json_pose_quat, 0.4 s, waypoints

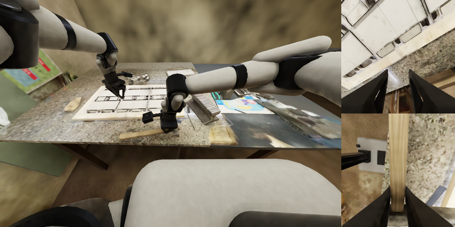R 336 80 73, -2 15 -99, 99 13 0, 24. L 513 344 152, 0 0 -100, -54 -84 0, 37. Base. Camera 63 59 468, 70 0 -72, -1 -100 0
{"right": {"position": [0.336, 0.080, 0.073], "rotation": [0.059, -0.656, -0.751, -0.050], "gripper": 0.024}, "left": {"position": [0.513, 0.344, 0.152], "rotation": [0.000, 0.959, -0.284, -0.002], "gripper": 0.037}, "base": [0.000, 0.000, 0.000]}

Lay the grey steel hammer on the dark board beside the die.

{"right": {"position": [0.335, 0.123, 0.046], "rotation": [0.055, -0.688, -0.722, -0.055], "gripper": 0.000}, "left": {"position": [0.514, 0.343, 0.152], "rotation": [-0.002, 0.960, -0.280, -0.003], "gripper": 0.038}, "base": [0.000, 0.000, -0.001]}
